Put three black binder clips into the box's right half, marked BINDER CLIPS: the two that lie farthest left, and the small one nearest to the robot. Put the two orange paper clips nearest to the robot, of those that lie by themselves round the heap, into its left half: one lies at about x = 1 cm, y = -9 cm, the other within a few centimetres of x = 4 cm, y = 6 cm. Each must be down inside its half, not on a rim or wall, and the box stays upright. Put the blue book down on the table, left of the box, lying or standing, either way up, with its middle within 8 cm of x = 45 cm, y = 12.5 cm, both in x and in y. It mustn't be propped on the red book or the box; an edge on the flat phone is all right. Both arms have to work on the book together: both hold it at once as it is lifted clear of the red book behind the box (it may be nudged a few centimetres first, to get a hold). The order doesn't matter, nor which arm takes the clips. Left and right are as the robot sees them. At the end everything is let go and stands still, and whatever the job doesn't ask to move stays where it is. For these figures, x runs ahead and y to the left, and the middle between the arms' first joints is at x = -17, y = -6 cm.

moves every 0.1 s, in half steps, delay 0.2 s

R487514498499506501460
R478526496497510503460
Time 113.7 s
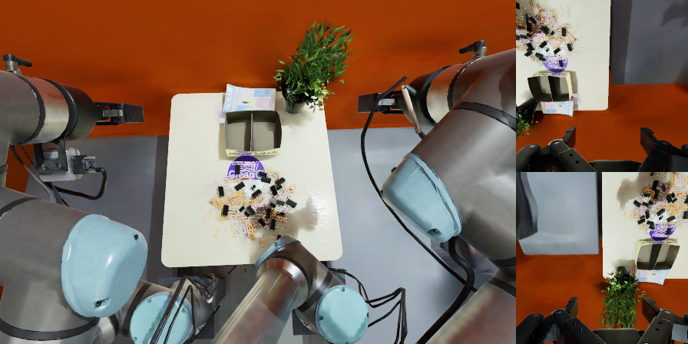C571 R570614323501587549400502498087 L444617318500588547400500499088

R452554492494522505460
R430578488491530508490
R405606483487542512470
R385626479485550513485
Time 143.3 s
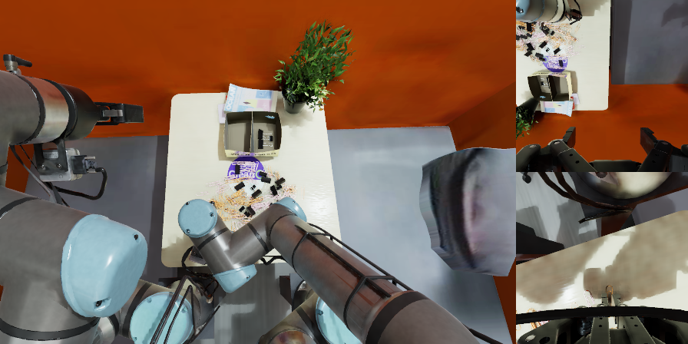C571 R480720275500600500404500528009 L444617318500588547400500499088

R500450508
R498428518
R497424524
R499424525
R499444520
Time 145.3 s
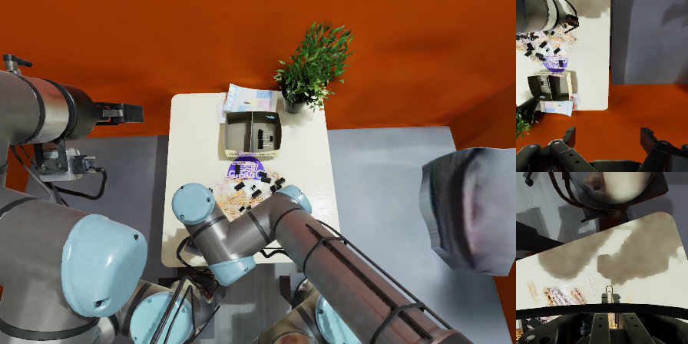C571 R480706280500600500405500531009 L444617318500588547400500499088

R539462672499584501500
R545456691499594501500
R547454702499598501500
R551460710499602499500
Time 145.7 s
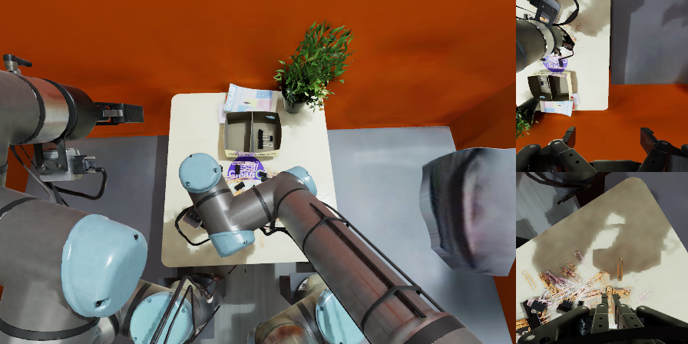C571 R483703296500600500417500555009 L444617318500588547400500499088

R551464712499602499500
R550476715499604499500
R552484717499604499500
R548498701500598500500
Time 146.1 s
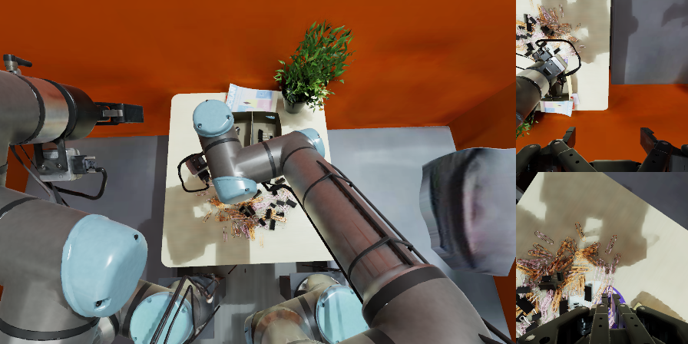C571 R489697321500600500446500584009 L444617318500588547400500499088

R544510684500594500500
R536542639500570500500
R526570601500546500500
R516594560500526500500
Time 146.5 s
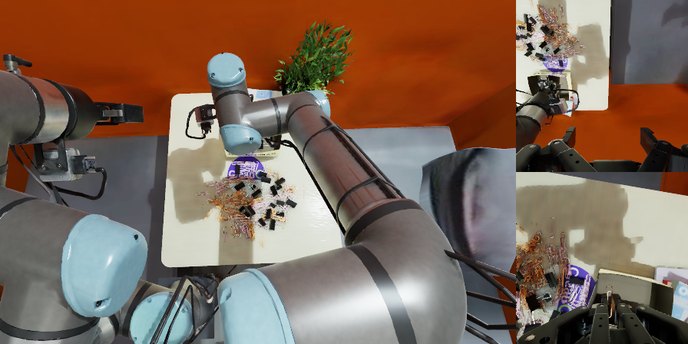C571 R494697345500600500485500599009 L444617318500588547400500499088

R509610535500514500500
R505604517500506500500
R503596506
R501568499499502501510
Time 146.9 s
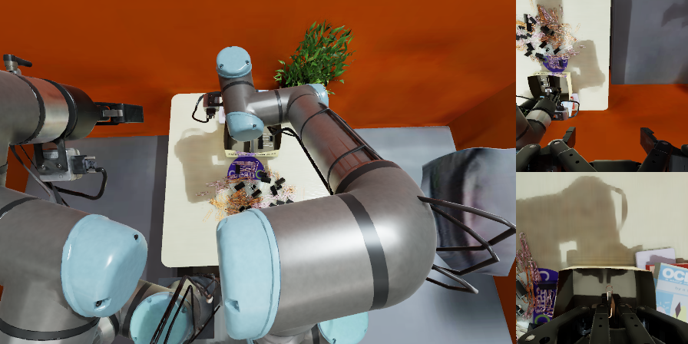C571 R497706355500600500500500600009 L444617318500588547400500499088

R501544499499502501510
R500526497499502501510
R500514497499502499510
R500508497
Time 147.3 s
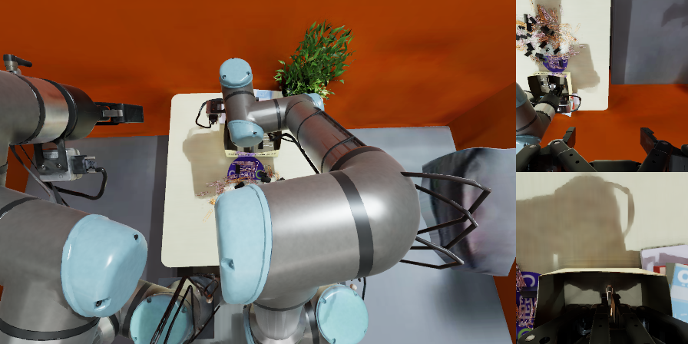C571 R497715356500600500501500600013 L444617318500588547400500499088

R500506497
R500504497
hold
hold
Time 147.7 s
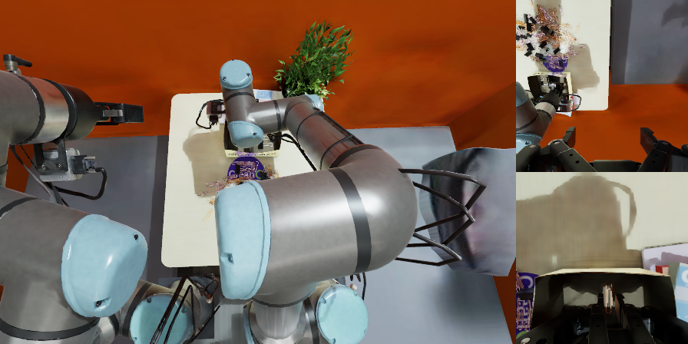C571 R497716356500600500502500600019 L444617318500588547400500499088

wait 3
R500482500
R500464500
R500426500
R500394503
R506384476501486501500
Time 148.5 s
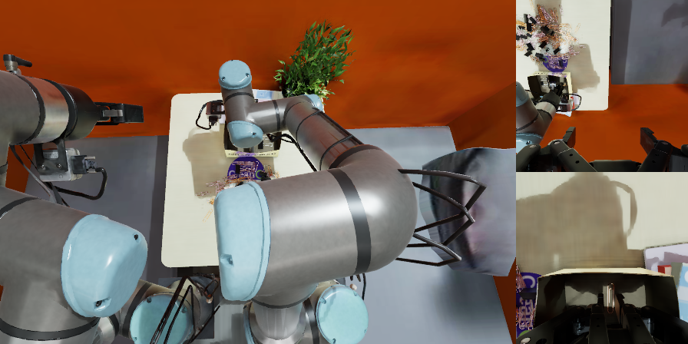C571 R497715355501600499502501600019 L444617318500588547400500499088

R511384447501472501500
R521412401501448501500
R529442361501430501500
R535472332500416500500
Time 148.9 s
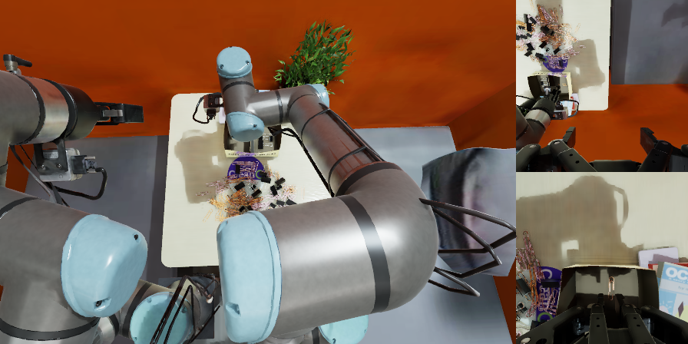C571 R497703353500600500497500600019 L444617318500588547400500499088

R539490315500410500500
R539506307500406500500
R541514305500404500500
R542520304500402500500
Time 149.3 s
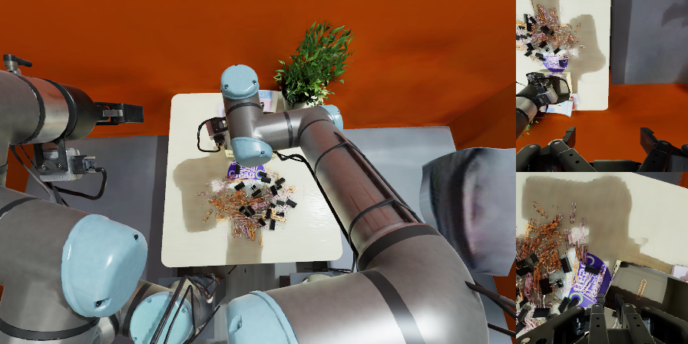C571 R502698331500600499460501592019 L444617318500588547400500499088

R542524304501402501500
R541528303501402501500
R541528303501402501500
R537536311500404500500
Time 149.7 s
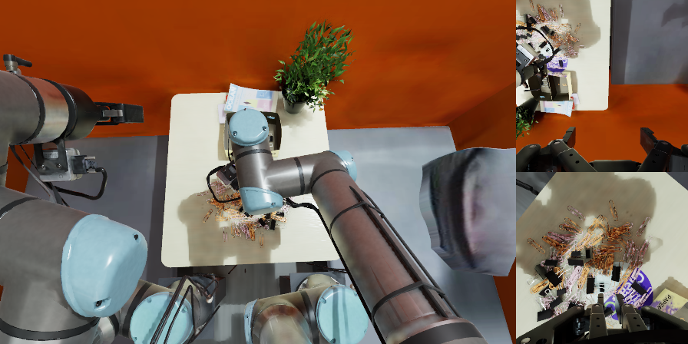C571 R506699310500600499431501572019 L444617318500588547400500499088

R536542318500406500500
R532556340500412500500
R529566361500418500500
R523564394500434500500
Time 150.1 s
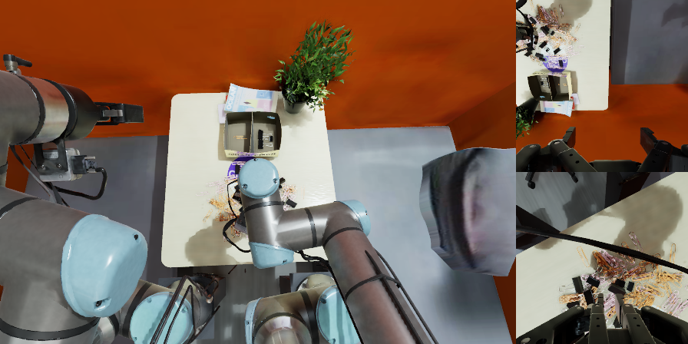C571 R511704284500600500406500534019 L444617318500588547400500499088

R517560420500448500500
R511542450500466500500
R506526471500480500500
R504514486500488500500
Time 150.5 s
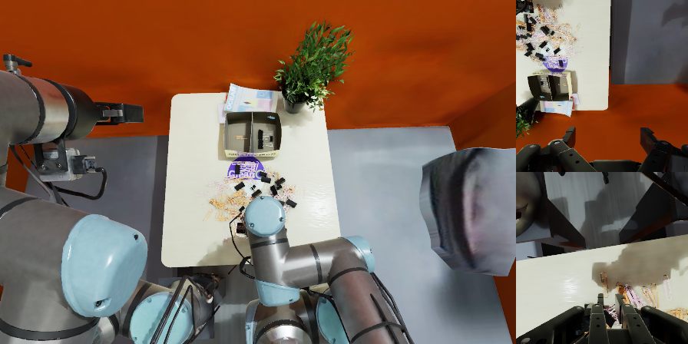C571 R514711272500600499401500510019 L444617318500588547400500499088

R502506493
hold
hold
hold
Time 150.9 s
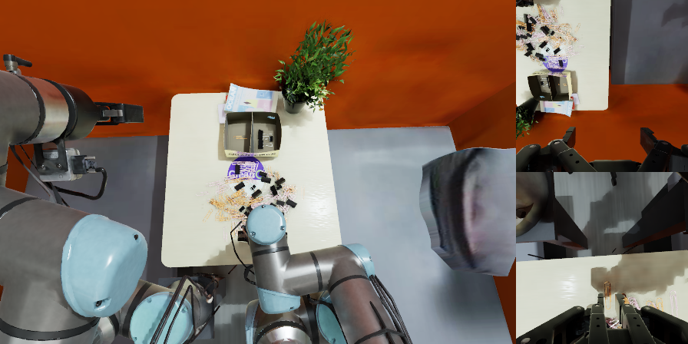C571 R514713269500600499400500503019 L444617318500588547400500499088

hold
hold
hold
R500514503
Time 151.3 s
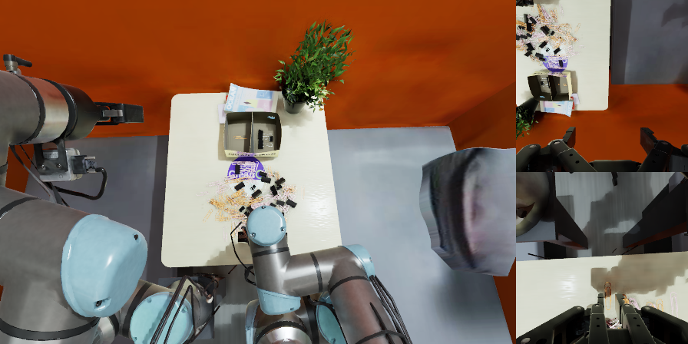C571 R514713269500600499400500502019 L444617318500588547400500499088

R501528504501498501500
R501534504
R501536501
R500530500
R500524500
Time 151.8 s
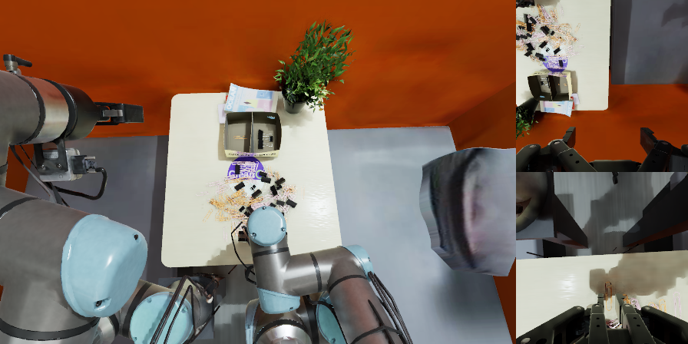C571 R514716270500600500400500502019 L444617318500588547400500499088

R499518499
R499514499
R499508499
R499506499
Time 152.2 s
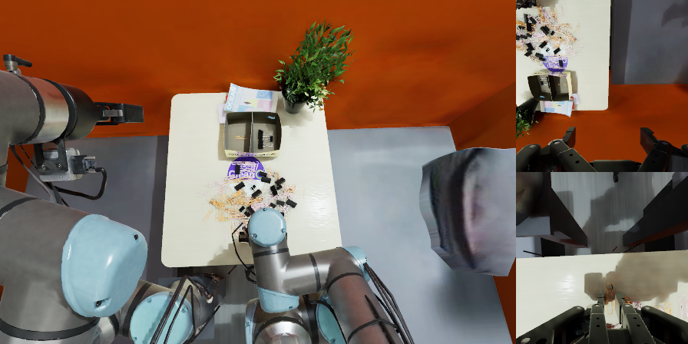C571 R515719270500600500400500502019 L444617318500588547400500499088

hold
hold
hold
hold
